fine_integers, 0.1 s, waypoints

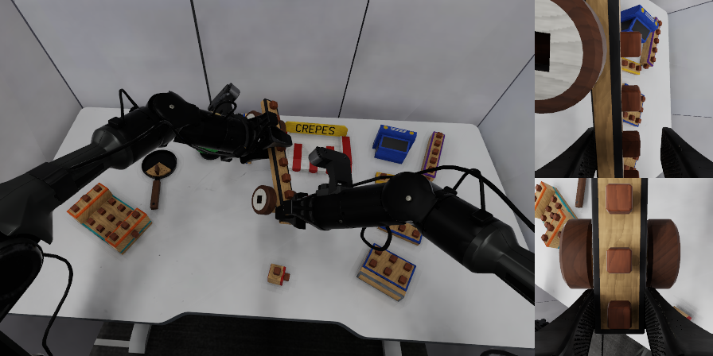R 282 -28 206, 26 66 -71, 28 -75 -59, 31. L 403 2 238, 31 -75 -58, -2 -62 79, 41. Camera 20 -8 695, 56 4 -83, 7 -100 0
28157,-2764,20613,-23966,-2354,-4476,3117,40332,166,23809,22080,1510,3680,4122

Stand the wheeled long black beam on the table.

28282,-2959,20322,-24090,-2998,-4574,0,39185,2940,25456,22127,1554,3637,4324
